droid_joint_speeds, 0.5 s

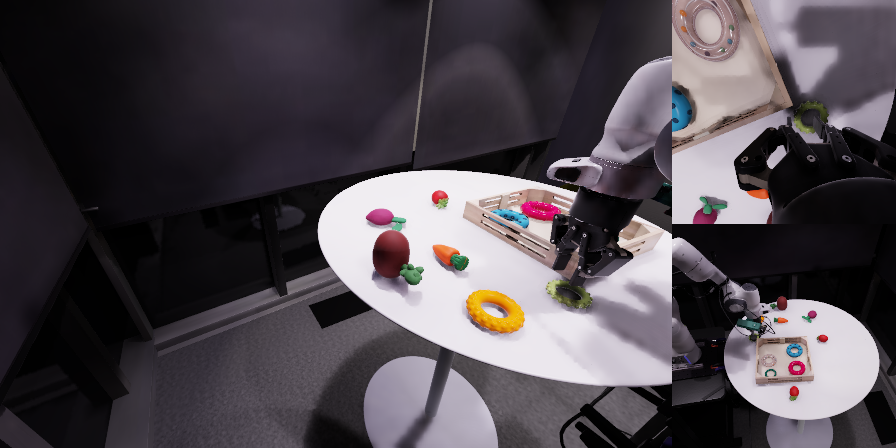R joints 11 -3 -11 -152 -1 150 -58, 424 5 39, 0 1 -100, -86 50 0, 42. Camera 275 565 378, 77 -40 -49, -47 -88 -3

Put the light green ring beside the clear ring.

[0.00, 0.05, 0.00, -0.01, 0.02, 0.06, -0.01, 0.64]
